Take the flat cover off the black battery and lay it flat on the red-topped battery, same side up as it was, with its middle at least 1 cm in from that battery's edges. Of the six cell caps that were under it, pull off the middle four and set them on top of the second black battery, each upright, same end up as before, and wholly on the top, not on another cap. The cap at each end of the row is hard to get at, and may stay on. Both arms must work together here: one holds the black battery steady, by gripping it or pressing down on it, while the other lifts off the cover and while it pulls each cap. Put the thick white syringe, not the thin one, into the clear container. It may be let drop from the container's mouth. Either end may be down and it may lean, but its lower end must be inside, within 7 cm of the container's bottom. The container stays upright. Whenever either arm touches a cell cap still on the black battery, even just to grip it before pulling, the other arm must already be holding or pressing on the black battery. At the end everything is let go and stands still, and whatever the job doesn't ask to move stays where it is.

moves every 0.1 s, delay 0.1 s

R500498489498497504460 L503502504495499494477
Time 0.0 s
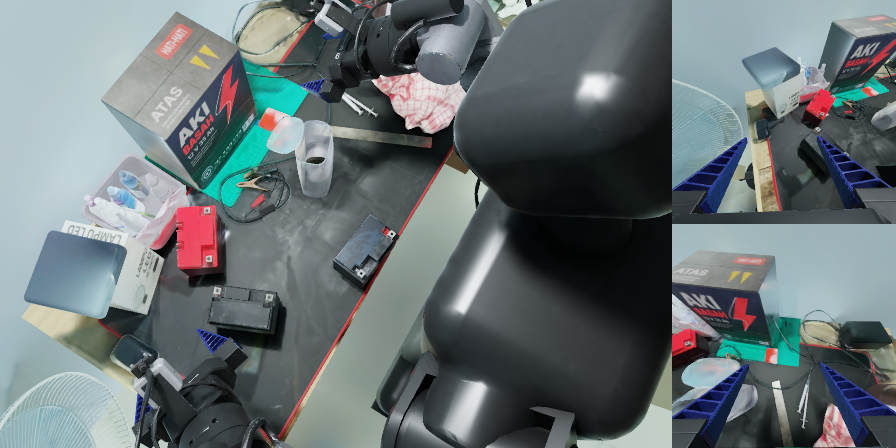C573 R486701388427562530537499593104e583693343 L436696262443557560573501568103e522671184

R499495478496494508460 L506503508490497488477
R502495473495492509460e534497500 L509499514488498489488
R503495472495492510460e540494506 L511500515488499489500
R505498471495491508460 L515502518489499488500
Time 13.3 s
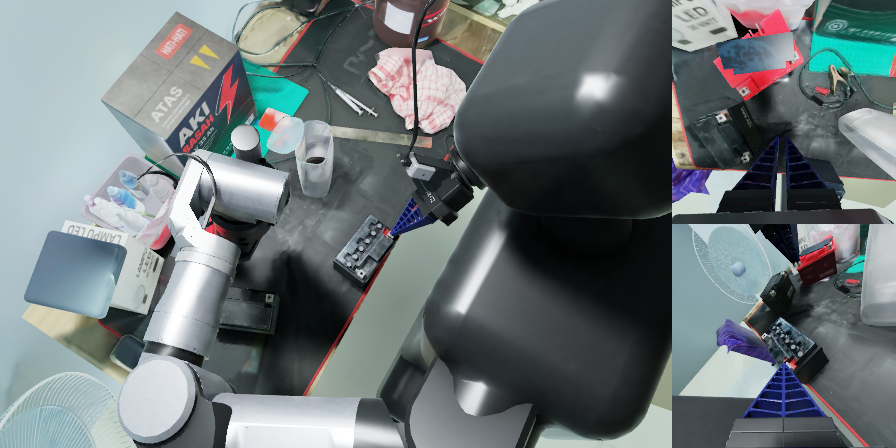C573 R521729316427546449474550583000e631673334 L463724312489599505544500590012e457642247

R502504501 L534500495500506500500
R502504501 L534500495500506500500
R502504501 L534500495500505500500
R502504501 L534500494500505500500
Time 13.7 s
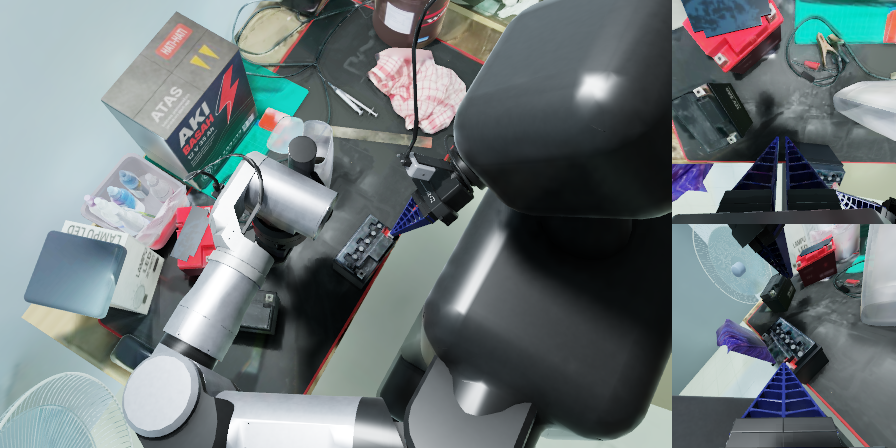C573 R521729316427546449474550583000e631673334 L477724310489599507550499586012e458644248

R502504501 L533500495500505501500
R502504501 L534501495500505501500
R502504501 L534500495500505500500
R502504501 L529500495500505500500
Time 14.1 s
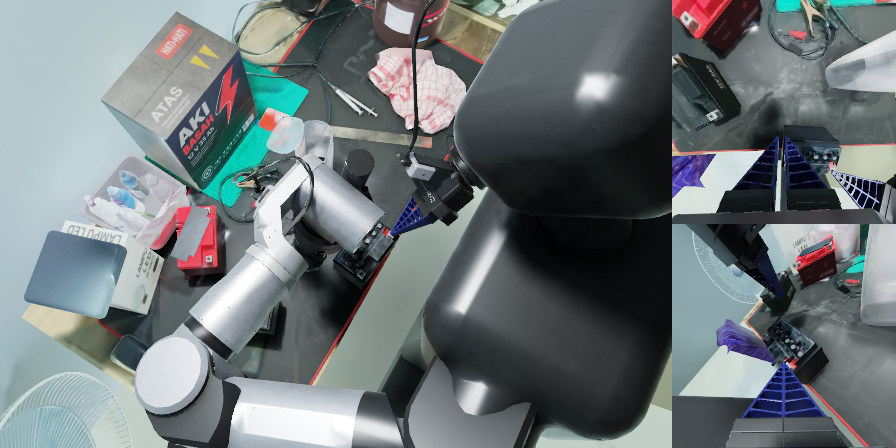C573 R521729316427546449474550583000e631673334 L493724308489599508556499583012e460647252

R502504501 L519500497500503501500
R502504501 L515501497500502501500
R502504501 L515501498500503500500
R502504501 L514501498e501495511
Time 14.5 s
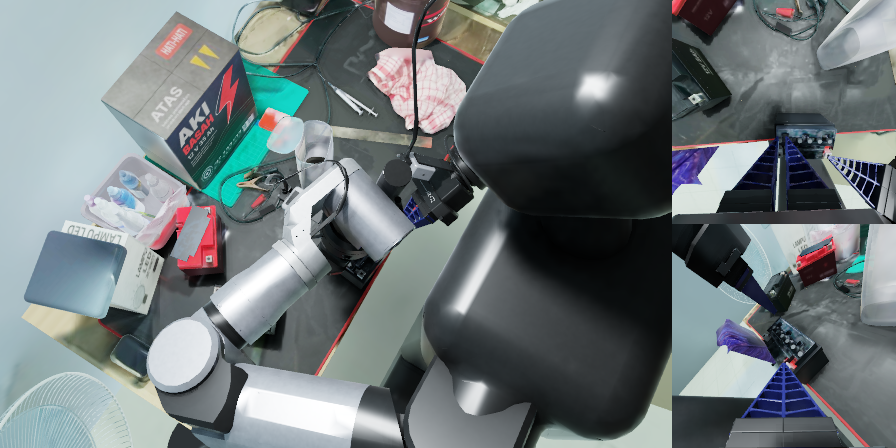C573 R521729316427546449474550583000e631673334 L501724307490599509560499580012e461649256

R502504501 L510500498e501492510
R502504501 L508499499500502501500
R502504501 L505500499
R502504501 L501502500
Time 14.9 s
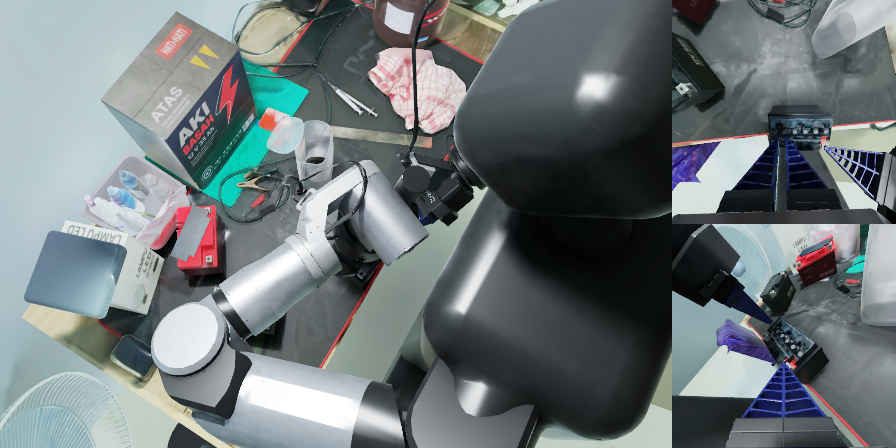C573 R521729316427546449474550583000e631673334 L505725306490599509561499579012e462648259

R502504501 L500503500
R502504501 L501504500e500494505
R502504501 L501505500e500494505
R502504501 L499504500
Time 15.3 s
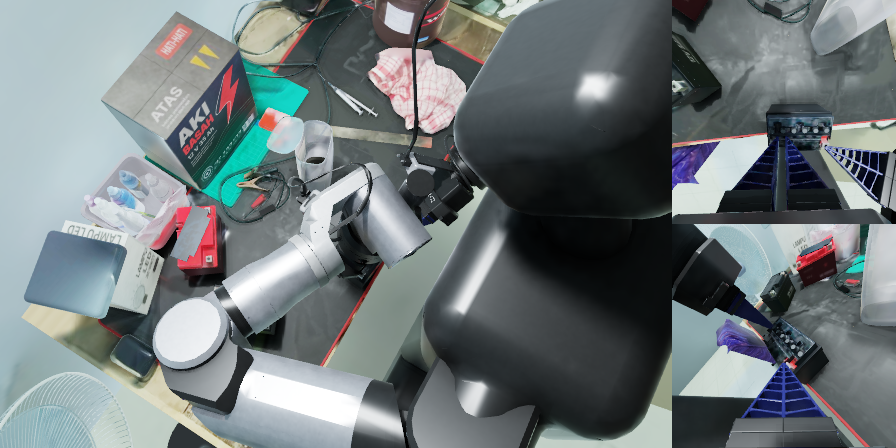C573 R521729316427546449474550583000e631673334 L505727306490599509561500579012e462647260

R502504501 L501504500
R502504501 L500502501
R502504501
R502504501
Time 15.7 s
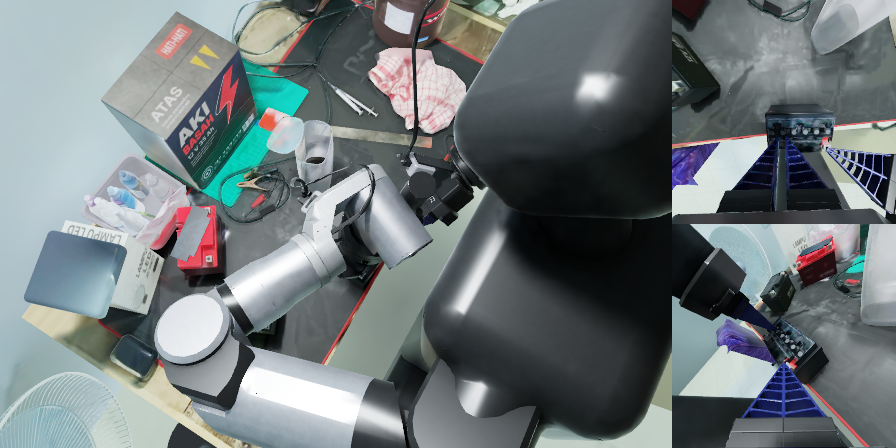C573 R521729316427546449474550583000e631673334 L506727306489599509561500579012e462647261

R502504501
R502504501
R502504501
R502504501
R502504501
R502504501
R502504501 L501505500
R502504501 L502509500
R502504501 L502510499
R502504501 L500508499
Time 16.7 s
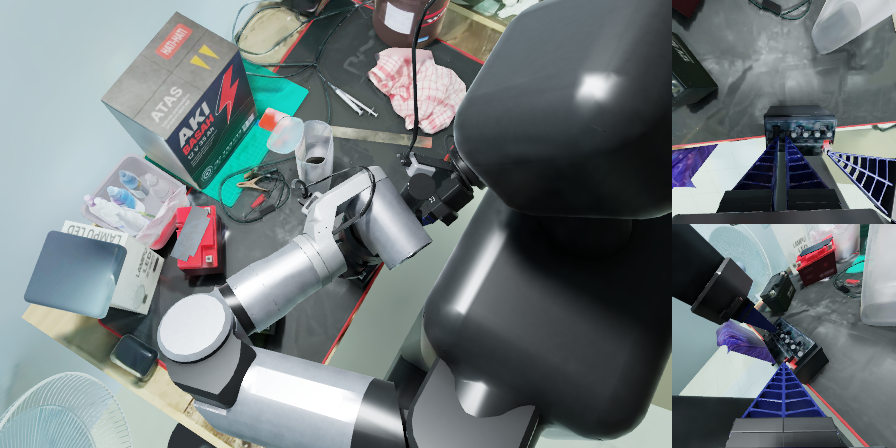C573 R521729316427546449474550583000e631673334 L506730306489599509561500579012e463648261

R502504501 L500506499
R502504501 L501504500
R502504501 L501502500500501500494
R502504501 L500501500500501500494
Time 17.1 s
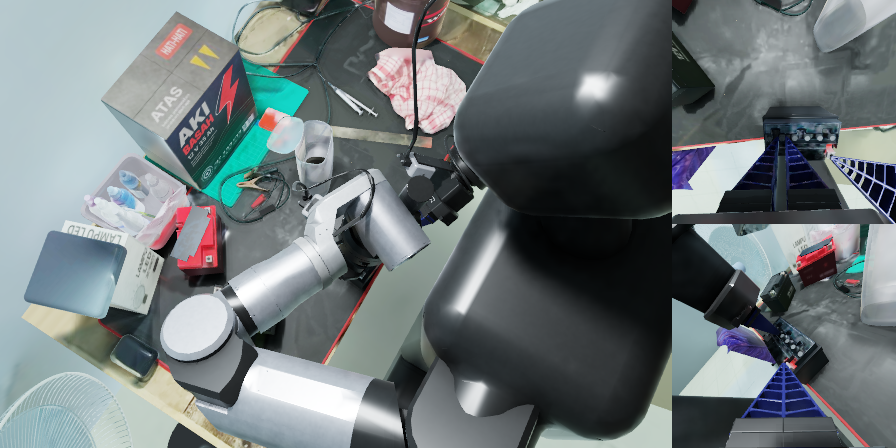C573 R521729316427546449474550583000e631673334 L506732306489599509561500579008e463649260

R502504501
R502504501
R502504501
R502504501 L500497499
R502504501 L500493499
R502504501 L499483499
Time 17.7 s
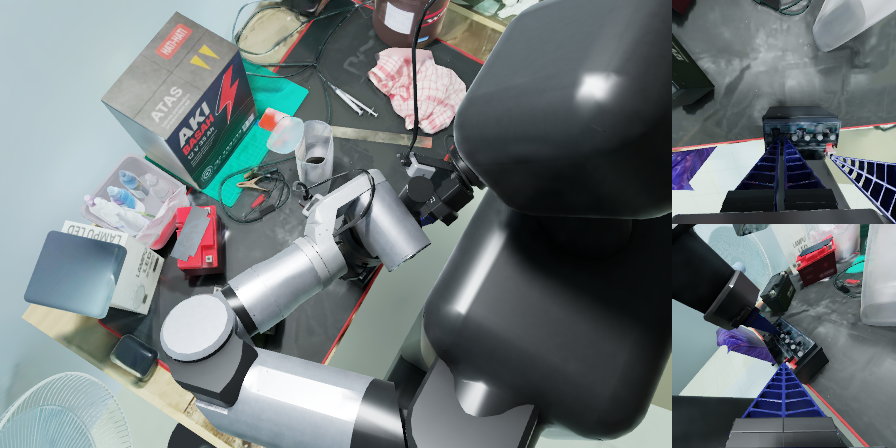C573 R521729316427546449474550583000e631673334 L506731306489599509562500579008e463649260

R502504501 L497476499
R502504501 L484482496
R502504501 L473490491
R502504501 L470495488
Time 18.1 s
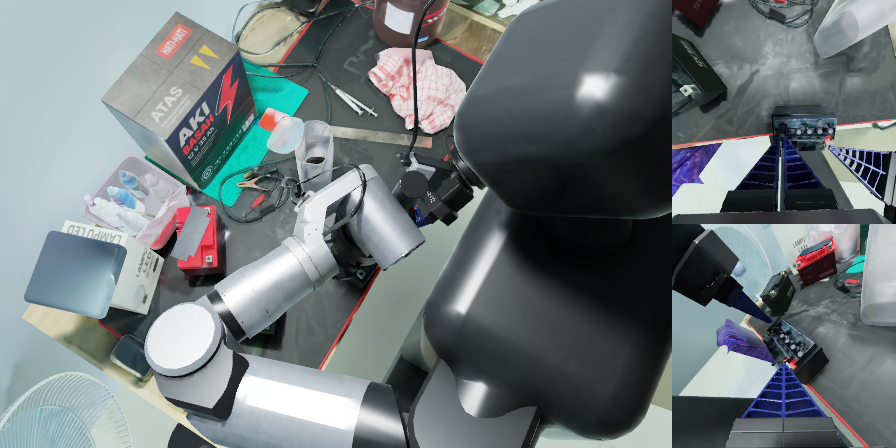C573 R521729316427546449474550583000e631673334 L501725304489599509562500579008e460644257

R502504501 L471497488
R502504501 L470499487
R502504501 L470499487
R502504501 L470499487
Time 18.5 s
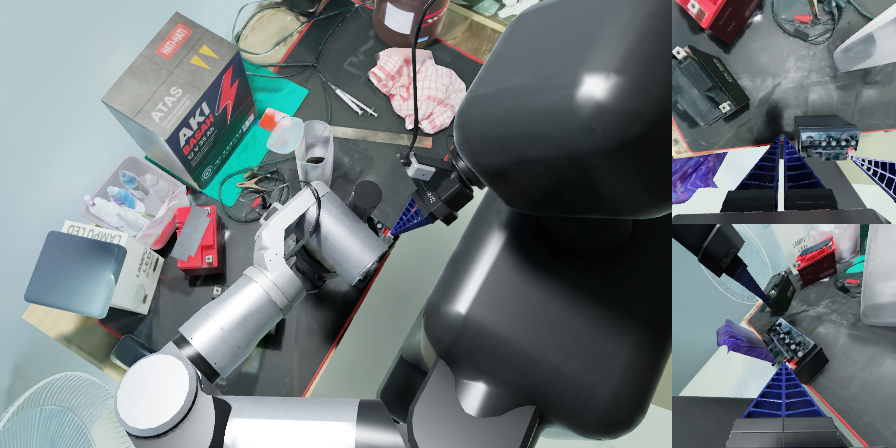C573 R521729316427546449474550583000e631673334 L487724299489599509562500578008e456639243

R502504501 L469500487
R502504501 L469500487e500497472
R502504501 L469499487e501498473
R502504501 L470499487
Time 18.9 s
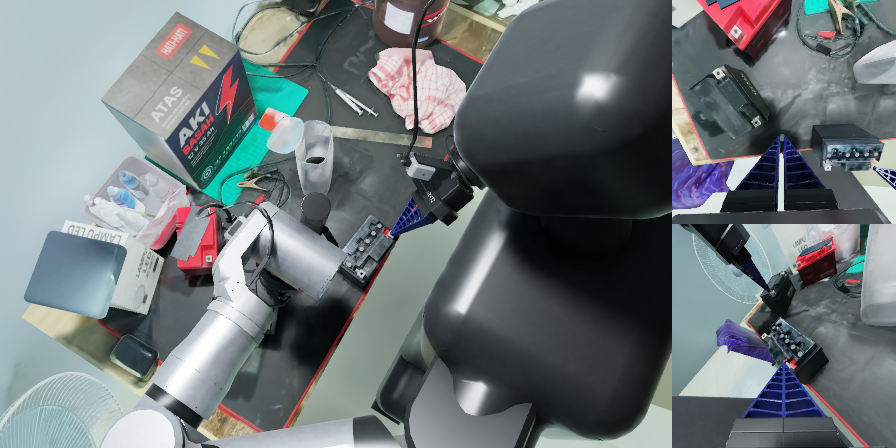C573 R521729316427546449474550583000e631673334 L474724293489599509563500578008e455636231

R502504501 L469499487
R502504501 L469500487
R502504501 L468500487
R502504501 L468499487
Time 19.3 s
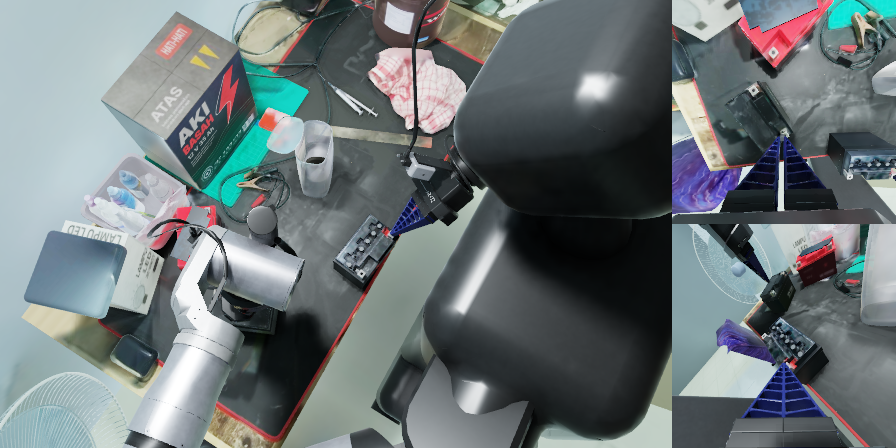C573 R521729316427546449474550583000e631673334 L461724288489599509563500578008e456633223

R502504501 L470499488
R502504501 L482499493
R502504501 L485500494
R502504501 L484501494
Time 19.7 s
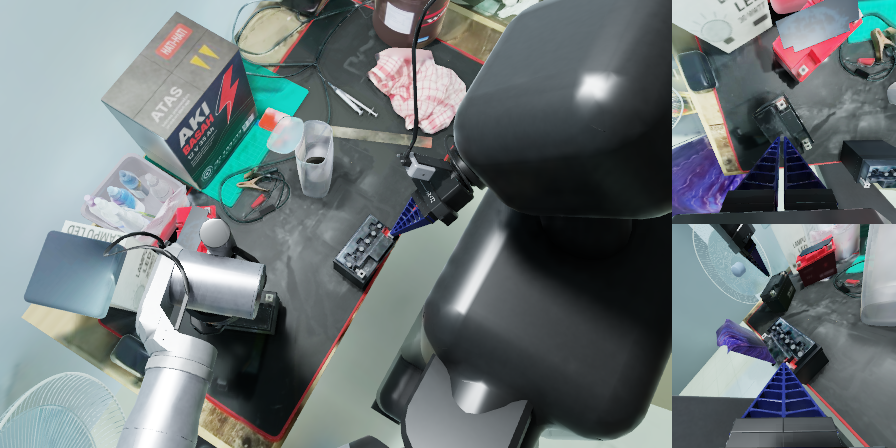C573 R521729316427546449474550583000e631673334 L452724284489599509563500578008e457631219

R502504501 L482501493e502504493
R502504501 L489501495e502505495
R502504501 L494505497
R502504501 L496507499
